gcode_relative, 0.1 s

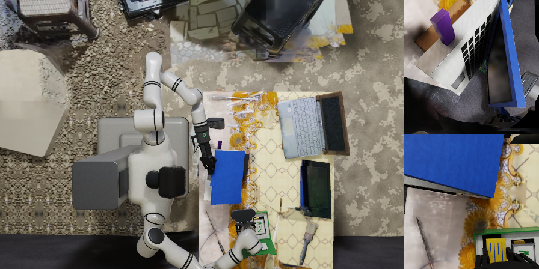R 376 -233 59, 1 0 -100, 99 13 1, 35. L 221 12 196, 21 -95 -21, 58 -5 81, 6. Camera 201 215 1998, -1 -3 -100, 100 0 -1

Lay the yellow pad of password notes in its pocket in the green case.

T1 G91 G1 X0.4 Y0.2 Z1.2 A0.0 B0.0 C0.0 S21.2
T2 G91 G1 X-6.0 Y0.6 Z-10.6 A-0.3 B-4.0 C-0.2 S0.0
